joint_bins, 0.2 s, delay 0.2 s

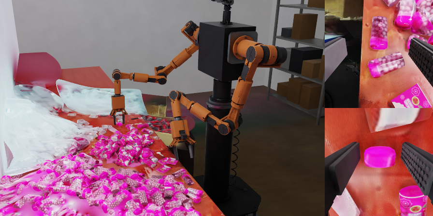R joints 131 -64 -94 -57 22 99 79, 484 -505 18, 0 0 -100, -100 0 0, 50. L joints -96 -104 150 -94 27 135 -138, 331 247 97, 3 53 -85, 100 1 4, 72. Camera 948 1616 910, -32 -88 -34, -94 34 0

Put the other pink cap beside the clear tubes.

135 127 128 115 127 148 136 255 128 128 128 128 128 128 128 254
